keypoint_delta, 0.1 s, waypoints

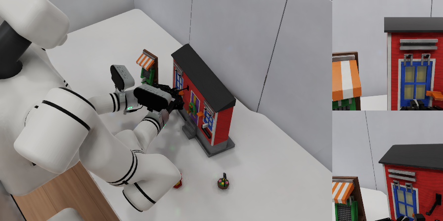R 32 851 864, 38 27 88, 91 7 -41, 0. L 30 890 911, 88 20 43, 44 0 -90, 6. Camera 989, 0 73 68, 100 0 0

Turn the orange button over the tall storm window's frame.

R503498500500499500500499500 L500499500498502504502502496
